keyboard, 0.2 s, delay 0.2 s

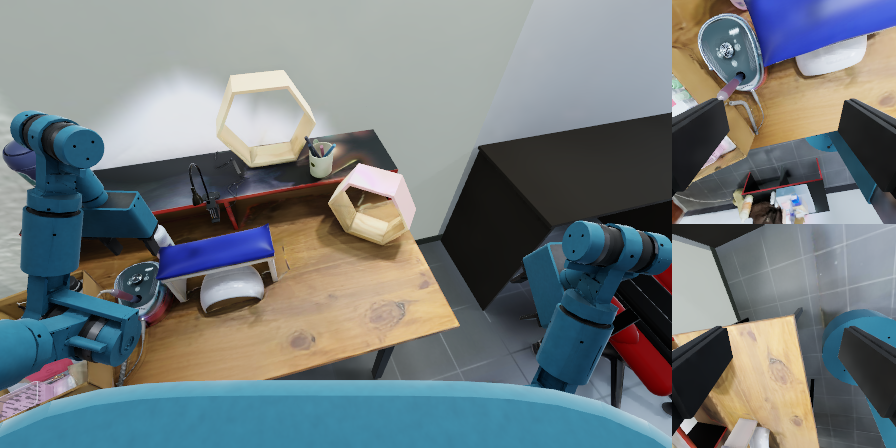R 411 631 321, -1 96 27, 3 27 -96, 72. L -427 567 402, -1 100 3, 100 1 -1, 72. Base. Head 0 50. Camera 886, 1 77 64, 100 -1 0

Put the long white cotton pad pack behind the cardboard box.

B 4 -5 -1.1
